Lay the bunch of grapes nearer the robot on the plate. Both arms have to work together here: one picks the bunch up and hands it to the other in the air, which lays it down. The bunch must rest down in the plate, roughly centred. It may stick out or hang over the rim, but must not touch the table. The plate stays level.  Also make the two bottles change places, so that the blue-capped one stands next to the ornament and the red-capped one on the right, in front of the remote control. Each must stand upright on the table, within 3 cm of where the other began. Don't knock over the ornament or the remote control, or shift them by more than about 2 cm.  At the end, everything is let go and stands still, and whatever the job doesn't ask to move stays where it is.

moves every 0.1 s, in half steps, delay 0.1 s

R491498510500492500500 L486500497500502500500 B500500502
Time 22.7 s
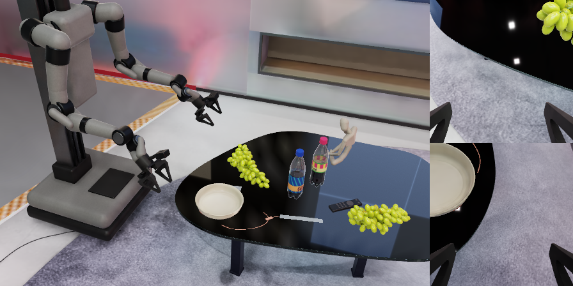C534 R455772577564565459463480409089e349719631 L505777707570569483459519411089e394719743

R480500519501484502500 L472502494499506503500
R462502533504472505500 L449506491500510504500
R444510544505464507500 L428516486499514509500
R437510547503460507500 L420516483499516509500
R439508546503460507500 L421514487499516507500
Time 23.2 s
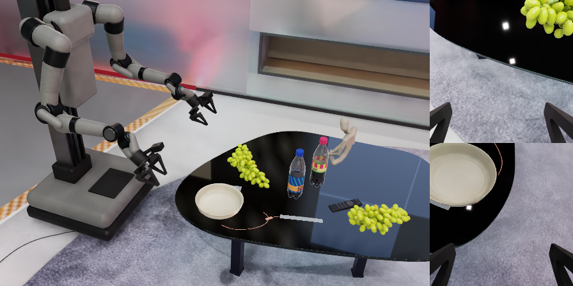C534 R450768584572565474483481403089e338718627 L496775704568569477453518413089e388721748

R441504547503460507500 L421512487499514507500
R443502545502460506500 L421514487499514509500
R440500539502460506500 L420514485499516509500
R441502541502460506500 L423512486500516506500
R442500543502460506500 L420512485500516506500
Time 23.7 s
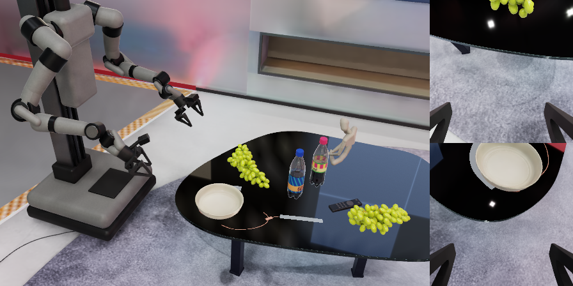C534 R438766596575566503519482403089e321712619 L479776701563571468442515420089e378721756

R443500545503460507500 L420514485499514509500
R443500545503460507500 L421512487499514509500
R444500544502460506500 L420510485499516509500
R442500543502460506500 L420510483499516509500
R443500545504460505500 L420510485499516507500
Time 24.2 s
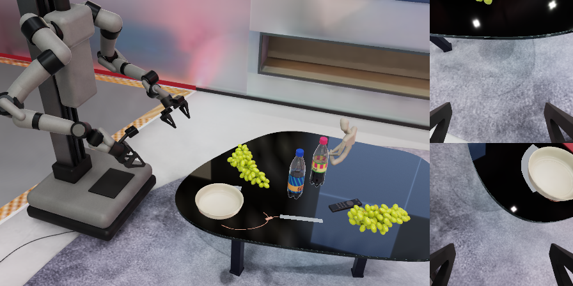C534 R427763607569568527549484415089e311703612 L464776697556573461433513427089e371720763

R443498545504462505500 L420510485499516507500
R443498545502462506500 L420510485499516507500
R443498545502460506500 L424508483499516507500
R444498544503460507500 L425506485499514507500
R446496543502460506500 L425506485500514506500
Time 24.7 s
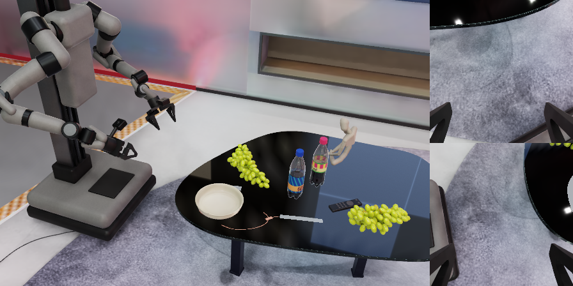C534 R415761618554568550576486437089e305695608 L446777693547575454424508436089e364716770

R447494545504460505500 L424506483500516504500
R444494544504460505500 L425506485500516504500e503474535
R446494541502462506500 L426504487500516506500e512470536
R451494539501464504500 L433502488500514504500
R458496534501470504500 L447500491499510503500
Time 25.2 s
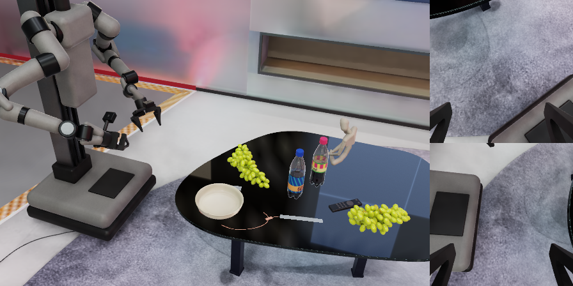C534 R401757630529568568595489471089e304689605 L427778688536577447415503447089e363711777

R465498525501476504500 L451504492500508504500
R479500513501486504500 L471504497e519486516
R490504502 L479500496500504500500e526484516
R496504500 L482500499500506500500
R497502497 L480502499
